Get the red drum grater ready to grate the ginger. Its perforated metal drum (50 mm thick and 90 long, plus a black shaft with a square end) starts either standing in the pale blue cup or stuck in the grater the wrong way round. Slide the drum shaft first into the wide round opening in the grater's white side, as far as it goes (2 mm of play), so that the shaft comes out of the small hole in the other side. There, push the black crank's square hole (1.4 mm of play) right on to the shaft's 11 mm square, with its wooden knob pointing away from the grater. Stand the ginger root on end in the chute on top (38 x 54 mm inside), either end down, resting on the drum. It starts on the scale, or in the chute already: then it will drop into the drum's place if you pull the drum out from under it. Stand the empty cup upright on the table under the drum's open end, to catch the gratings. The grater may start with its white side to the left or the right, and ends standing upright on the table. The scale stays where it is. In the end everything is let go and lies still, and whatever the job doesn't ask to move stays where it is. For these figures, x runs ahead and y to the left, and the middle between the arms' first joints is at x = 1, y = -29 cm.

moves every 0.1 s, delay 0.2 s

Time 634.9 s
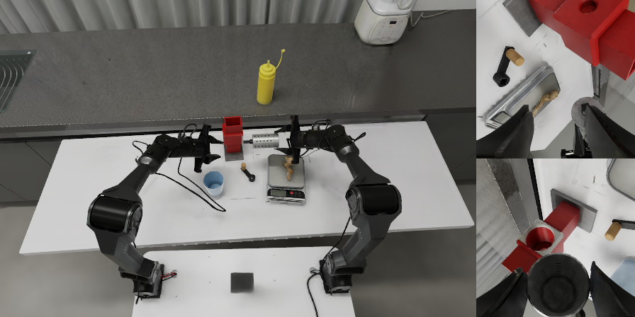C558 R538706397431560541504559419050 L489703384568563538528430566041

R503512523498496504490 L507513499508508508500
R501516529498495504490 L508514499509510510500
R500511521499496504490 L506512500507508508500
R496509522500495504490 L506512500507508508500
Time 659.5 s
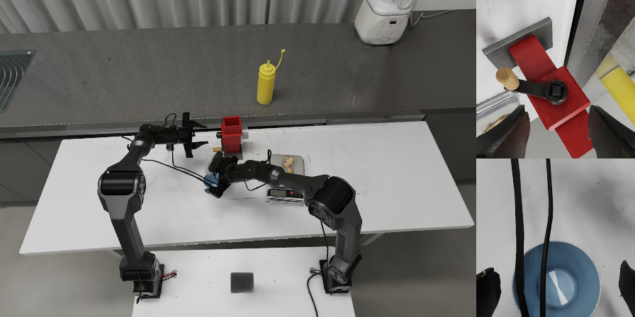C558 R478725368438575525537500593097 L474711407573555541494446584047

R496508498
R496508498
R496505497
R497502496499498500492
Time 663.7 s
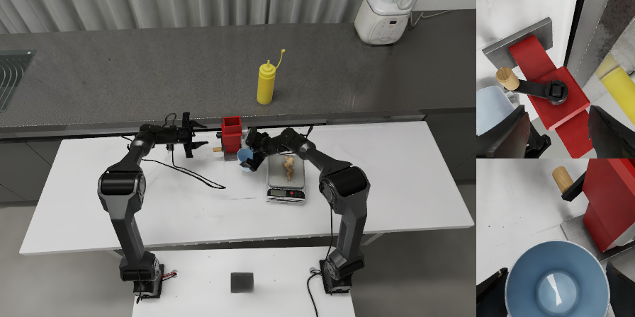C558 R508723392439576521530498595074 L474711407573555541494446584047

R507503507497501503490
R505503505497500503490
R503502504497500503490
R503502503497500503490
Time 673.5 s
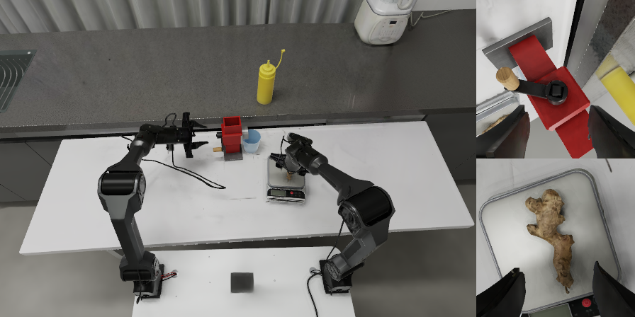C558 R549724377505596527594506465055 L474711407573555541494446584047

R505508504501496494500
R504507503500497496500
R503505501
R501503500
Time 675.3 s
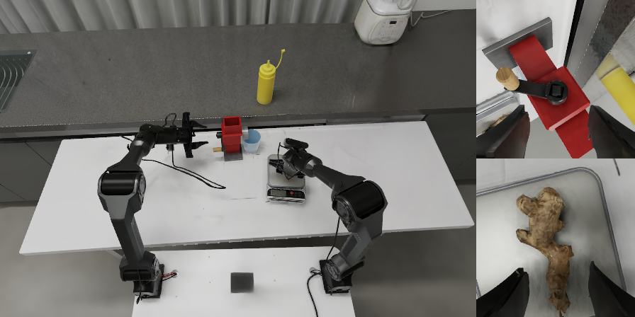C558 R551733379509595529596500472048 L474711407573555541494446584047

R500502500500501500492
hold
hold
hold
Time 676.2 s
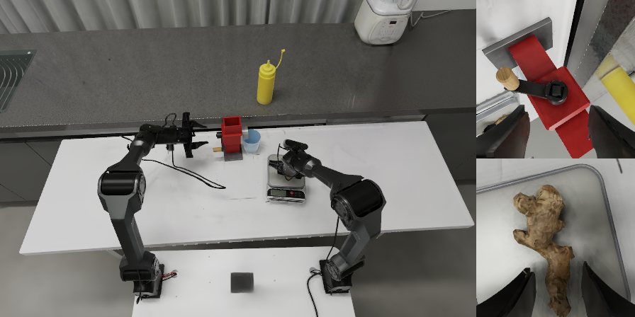C558 R551734379509595529596500472034 L474711407573555541494446584047

hold
hold
R500500500500500500468
R500500500500500500468
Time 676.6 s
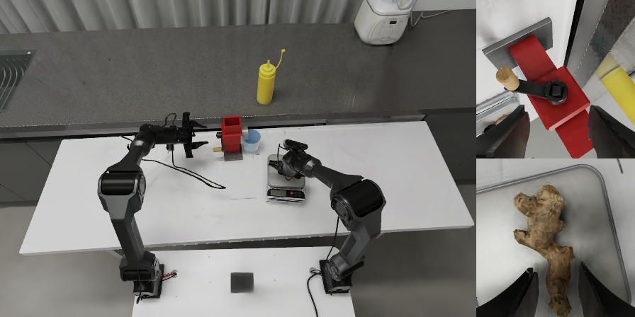C558 R551734379509595529596500472033 L474711407573555541494446584047

R500500500500500500480
R500500500500500500481
R500500500500500500481
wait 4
R500486500
R500473499500498499490
R500471500500492496490
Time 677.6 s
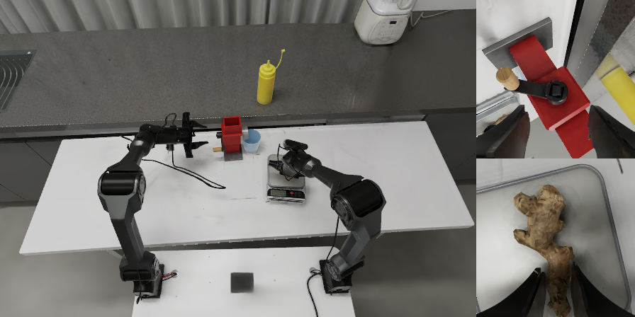C558 R551734379509595529596500472020 L474711407573555541494446584047

R499475501501486494490
R499484502501481492490
R499488503501478491490
R500486505502477489490
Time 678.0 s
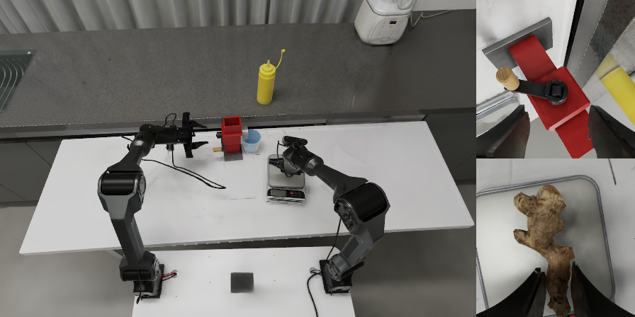C558 R551728378510595529598495481020 L474711407573555541494446584047

R501484507503477488490
R502482508504477488490
R502482508504476488490
R502480509504476488490
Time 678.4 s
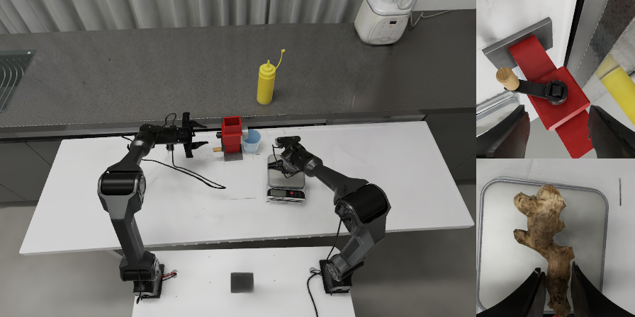C558 R550726379513594532599484506020 L474711407573555541494446584047

R502479509505477487490
R502478510505477487490
R502476511505477487490
R502475512505478487490
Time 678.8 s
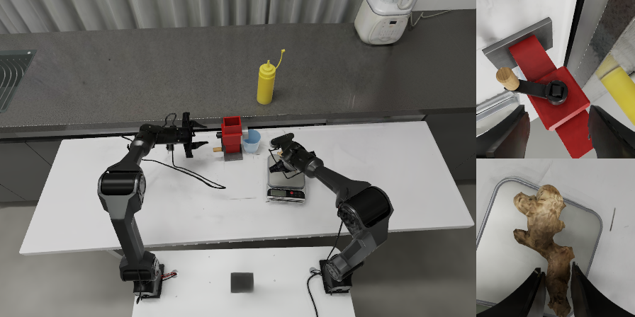C558 R551722381515591538591472531020 L474711407573555541494446584047

R501473513506478486490
R501472513506478486490
R501472513507478486490
R501471514507478485490
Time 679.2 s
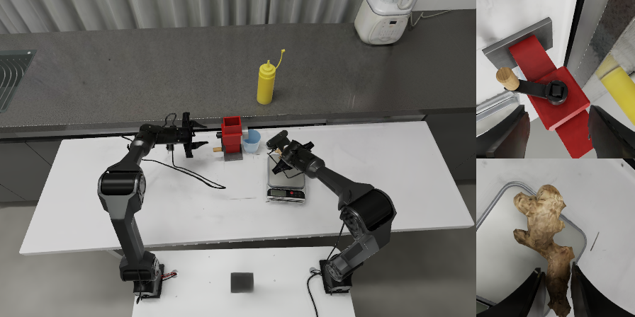C558 R551715384517587546574458553020 L474711407573555541494446584047

R500469515507479484490
R498468516507479484490
R498467516507479484490
R498467516507479484490
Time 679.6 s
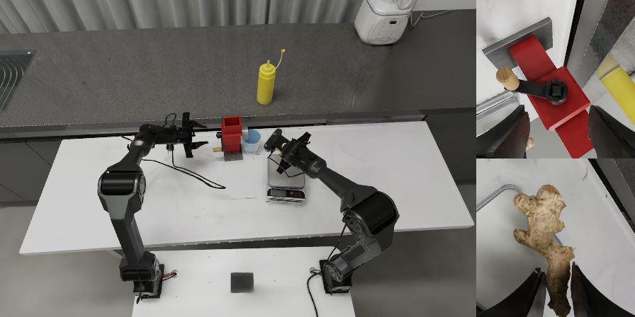C558 R551710387518583553555447565020 L474711407573555541494446584047

R497467516508480483490
R495466516508480483490
R495466516508480483490
R493465516508481482490
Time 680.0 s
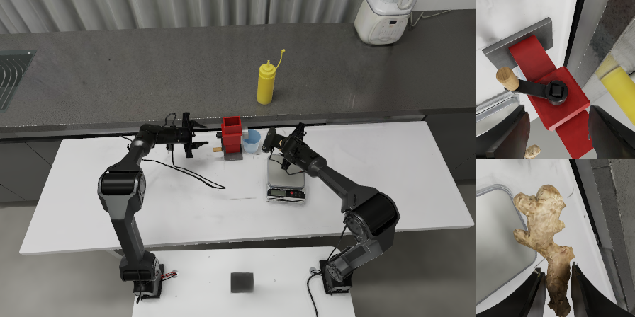C558 R549702392518577561526436572020 L474711407573555541494446584047

R492465516509481482490
R491464517509481481490
R490466517508481481490
R488467517508482480490
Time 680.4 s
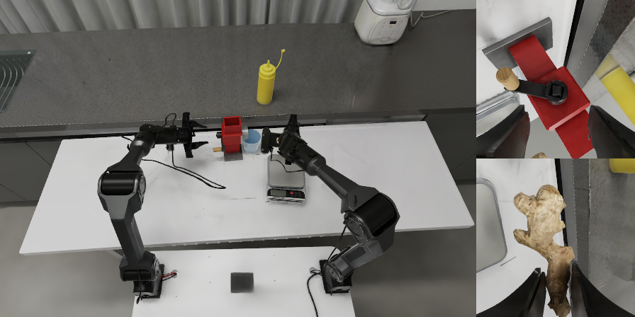C558 R547695395518571568502431572020 L474711407573555541494446584047

R486469517508482480490
R484471517508482479490
R484471517508483479490
R481471517508483479490
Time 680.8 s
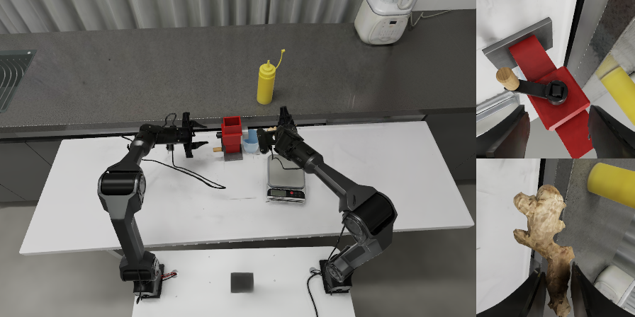C558 R542687400516563576470430564020 L474711407573555541494446584047

R480471516508483479490
R479471515508483479490
R477471515509483478490
R475471515509484478490
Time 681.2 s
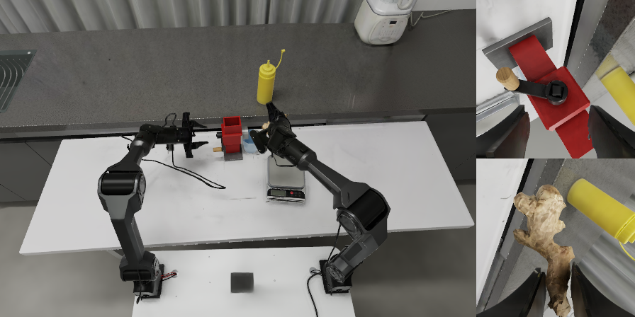C558 R535682404513556582445436553020 L474711407573555541494446584047

R473472515510484478490
R471472514510484478490
R470472513510484478490
R467473512510484478490
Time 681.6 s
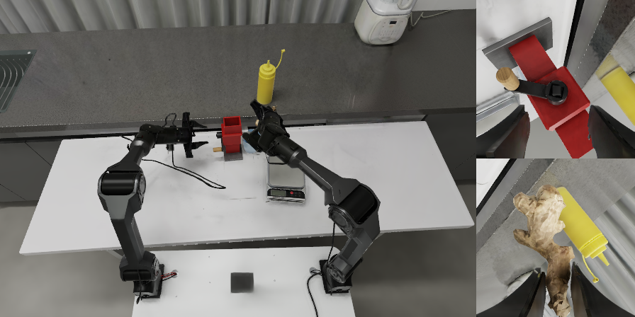C558 R527678407510550586426447540020 L474711407573555541494446584047

R466473512511485478490
R463473511512485478490
R462473511512485478490
R460474510512485479490
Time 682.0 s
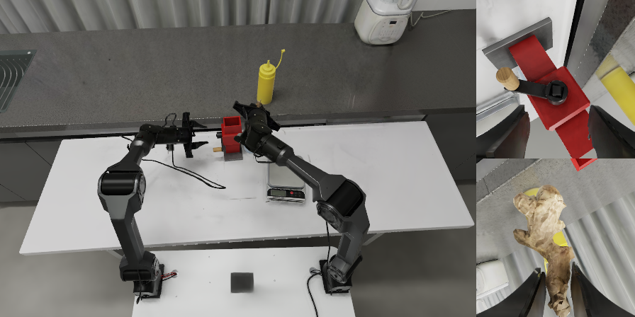C558 R514676411504543590408466521020 L474711407573555541494446584047

R459474509512486479490
R471474506511490485490
R476474504511491487490
R478473504511492488490
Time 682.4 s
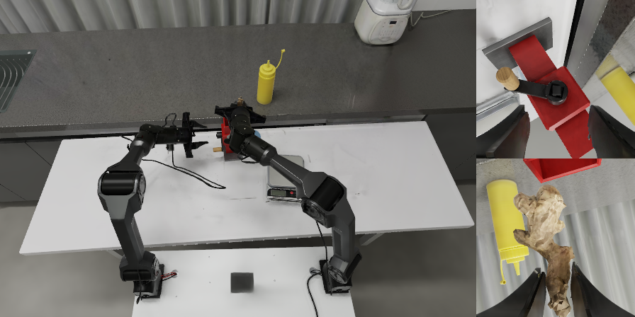C558 R500676414498538593401485504020 L474711407573555541494446584047

R486472504510494491490
R493471501509496495490
R500471500508498498490
R502470500508498499490
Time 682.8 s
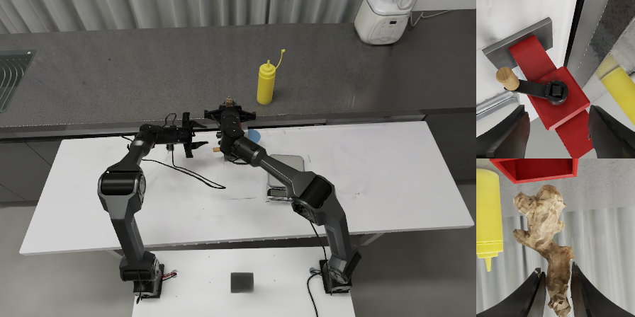C558 R494677415496535593400495497020 L474711407573555541494446584047

R502479501508498499490
R502487501508498500490
R502494500506499500490
R503496499505500501490
